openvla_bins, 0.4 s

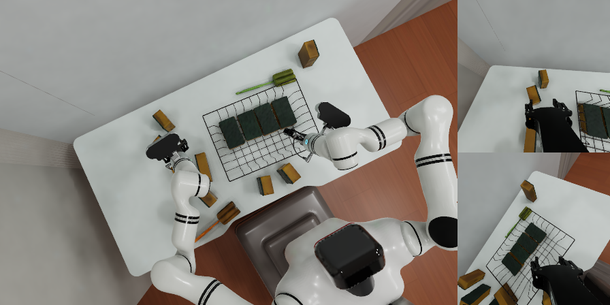R 219 -49 1043, -13 -13 98, 85 49 18, 61. L -189 -16 1074, -31 -29 90, 82 -56 11, 61. Camera 1225, 0 -8 -100

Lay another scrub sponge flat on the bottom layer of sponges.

128 128 128 128 128 128 255 116 129 128 121 137 102 255
